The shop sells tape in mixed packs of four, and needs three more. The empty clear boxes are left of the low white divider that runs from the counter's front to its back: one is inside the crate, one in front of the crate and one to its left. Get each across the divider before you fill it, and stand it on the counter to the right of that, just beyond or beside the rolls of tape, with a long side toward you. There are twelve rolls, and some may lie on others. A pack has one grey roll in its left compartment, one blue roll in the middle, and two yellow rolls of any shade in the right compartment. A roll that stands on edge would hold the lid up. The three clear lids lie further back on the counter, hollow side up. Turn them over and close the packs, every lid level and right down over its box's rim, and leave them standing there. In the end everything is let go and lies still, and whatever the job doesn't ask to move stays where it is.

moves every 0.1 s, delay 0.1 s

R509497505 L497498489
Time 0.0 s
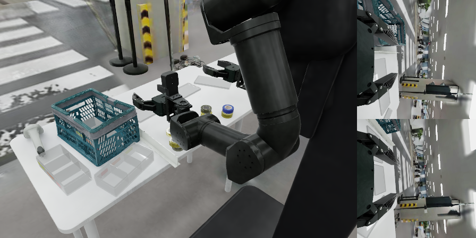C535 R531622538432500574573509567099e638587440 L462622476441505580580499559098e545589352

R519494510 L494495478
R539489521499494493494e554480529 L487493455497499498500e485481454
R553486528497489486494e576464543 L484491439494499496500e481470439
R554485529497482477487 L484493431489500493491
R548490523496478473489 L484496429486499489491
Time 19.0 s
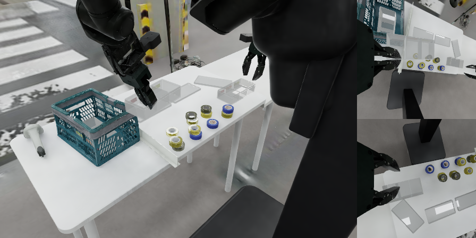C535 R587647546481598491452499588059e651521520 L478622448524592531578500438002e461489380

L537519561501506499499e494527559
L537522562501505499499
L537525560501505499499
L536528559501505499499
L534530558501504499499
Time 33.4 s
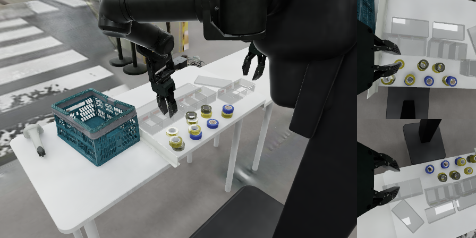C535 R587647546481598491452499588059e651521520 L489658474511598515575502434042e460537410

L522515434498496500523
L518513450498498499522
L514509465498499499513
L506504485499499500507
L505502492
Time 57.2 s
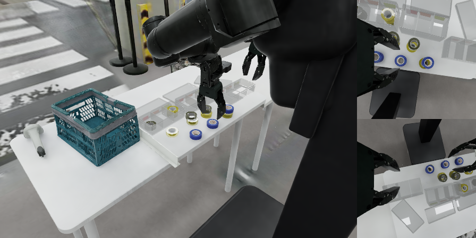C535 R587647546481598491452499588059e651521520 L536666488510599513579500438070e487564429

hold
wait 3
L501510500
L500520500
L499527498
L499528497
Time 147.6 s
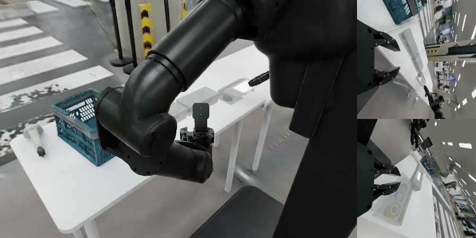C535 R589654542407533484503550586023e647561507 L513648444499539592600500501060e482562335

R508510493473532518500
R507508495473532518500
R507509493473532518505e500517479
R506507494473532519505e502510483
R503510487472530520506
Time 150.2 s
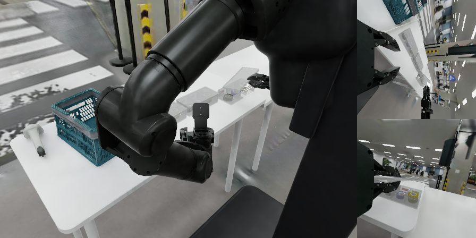C535 R586642547423526559537592508012e658547504 L513648444499539592600500501060e482562335

R498434504517475464490
R497444504525473466490
R499464505532473469490
R500476506536472474490
R502488504537473475490e503485494
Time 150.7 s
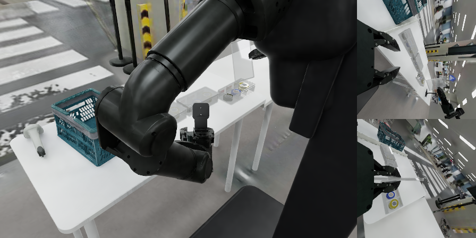C535 R584617548423550540561539569012e662509510 L513648444499539592600500501060e482562335

R503490508539474475490e505486492
R501493511543476475490
R499496513545478476490
R497503510544480477490
R496506509544481478490
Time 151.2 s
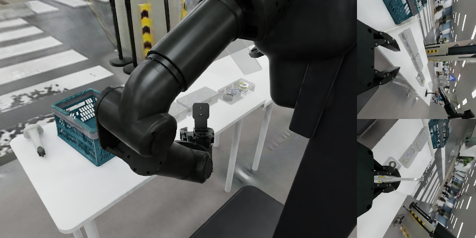C535 R586617552430552549523452585012e663508509 L513648444499539592600500501060e482562335

R494520505539484480490
R494534504535487481490e500543506
R495553502528491482490e496561507
R494563503523494483490
R497552502515497488490
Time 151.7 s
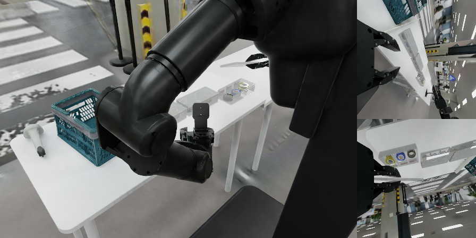C535 R583636555435543563482411542012e661524511 L513648444499539592600500501060e482562335

R499535500509498492490
R502517501505499496490
R501507499
R501501500
R501501499
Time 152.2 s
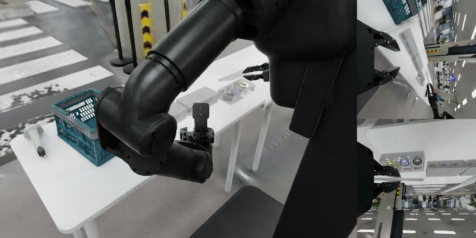C535 R583645555437542565475409534012e657540512 L513648444499539592600500501060e482562335

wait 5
R500509499504500505490
R500518497507500509490
R502529495506500507490
R503529498505501505490
R502523499503501502490
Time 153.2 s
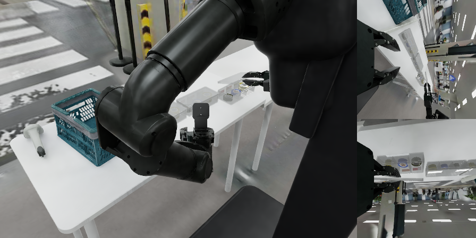C535 R583653555433527569486404525012e653551510 L513648444499539592600500501060e482562335

R501519499
R498509498
R495503496
R494500495
R493500493
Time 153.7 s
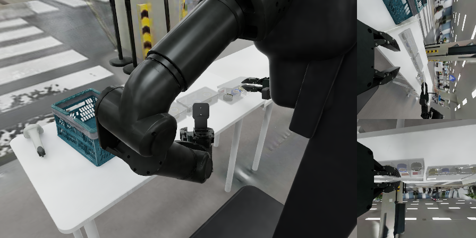C535 R582658553433527569486404524012e650558508 L513648444499539592600500501060e482562335

R496503494502500498490
R498505495505500495490
R501505493504500498490
R503502491503500502490
R507502491502500502490
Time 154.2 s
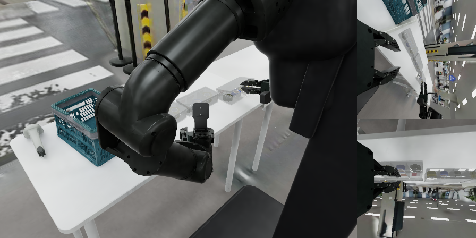C535 R582659551434524571484403518012e649561506 L513648444499539592600500501060e482562335

R508502491502500502490
R505502495
R502503498
hold
hold
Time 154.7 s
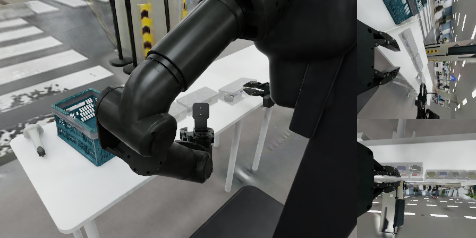C535 R584660549434522572485402516012e649562505 L513648444499539592600500501060e482562335

hold
R500499499499500500514
R501498499500500500506
R509496490
R517496481
R514489484
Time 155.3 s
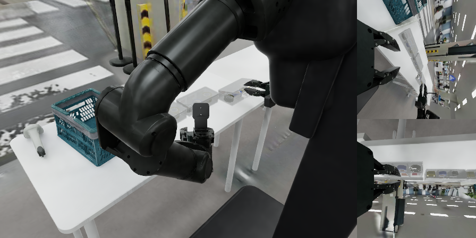C535 R586658545434521572486402515018e651559506 L513648444499539592600500501060e482562335

R507480492
R499462502493504501500
R495452506487509503500
R484460516478518507500
R476477522470524509500
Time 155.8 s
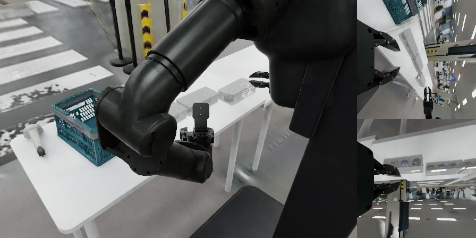C535 R589644546445535575491407537018e656545510 L513648444499539592600500501060e482562335

R467488527467527511500
R466496531466528511500
R465504533465529512493
R465507536467529511493
R467515537467529510491
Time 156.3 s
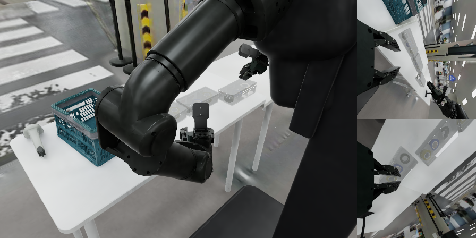C535 R576649558474577559536452580013e651538516 L513648444499539592600500501060e482562335

R467520538466530511494e462516519
R472521537470527509490e457517518
R476521536475523507493
R486521521485514504500
R495520512495506501500
